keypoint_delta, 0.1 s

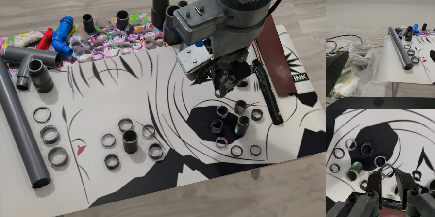R 100 630 382, 0 100 0, -47 0 88, 18. L -247 489 64, -29 30 91, 95 -2 31, 101. Camera 705, 0 88 48, 100 0 0

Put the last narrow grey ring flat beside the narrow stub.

R558503460507499504509501495
